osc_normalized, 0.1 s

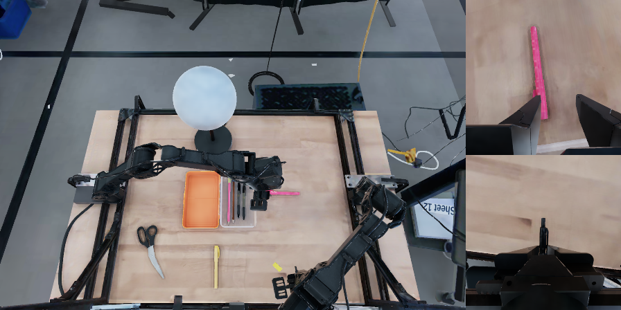R -290 -197 79, 4 -3 -100, 17 -98 3, 12. L 0 -114 89, -5 -50 -86, -99 12 -1, 30. Camera -296 2 1033, 41 1 -91, 1 -100 -1

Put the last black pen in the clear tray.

[0.191, 0.033, -0.030, -0.003, 0.000, -0.041, 1.00, -0.050, 0.159, -0.001, 0.027, -0.017, -0.081, 0.25]
